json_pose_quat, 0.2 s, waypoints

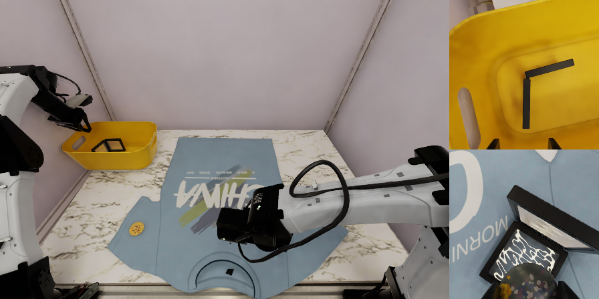R 173 -144 64, 52 -31 -80, -51 -86 0, 42. L 511 545 167, 39 -9 -92, -20 -98 1, 35. Camera -85 -1 561, 77 -1 -64, 0 -100 1
{"right": {"position": [0.173, -0.144, 0.064], "rotation": [0.084, 0.914, -0.250, 0.307], "gripper": 0.042}, "left": {"position": [0.511, 0.545, 0.167], "rotation": [0.024, 0.974, -0.099, 0.201], "gripper": 0.035}}

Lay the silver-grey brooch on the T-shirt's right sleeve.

{"right": {"position": [0.173, -0.144, 0.084], "rotation": [0.079, 0.915, -0.249, 0.306], "gripper": 0.038}, "left": {"position": [0.511, 0.542, 0.168], "rotation": [0.031, 0.973, -0.105, 0.203], "gripper": 0.036}}
